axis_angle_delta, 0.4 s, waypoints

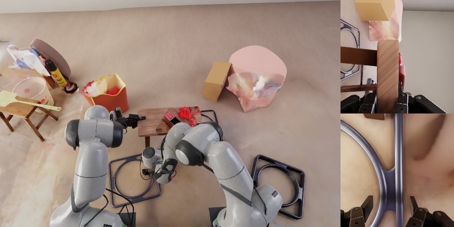R 333 94 20, -1 -2 -100, 16 -99 2, 63. L 602 138 289, 16 -99 0, 2 0 100, 28. Camera -93 6 1365, 56 -3 -83, -6 -100 0

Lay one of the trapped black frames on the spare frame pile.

right position: 0.1 0.1 -1.2; rotation: 0.14 0.10 0.98 1.3; gripper: 6.3
left position: 0.0 -0.1 0.4; rotation: -0.72 -0.69 -0.10 0.7; gripper: 0.0
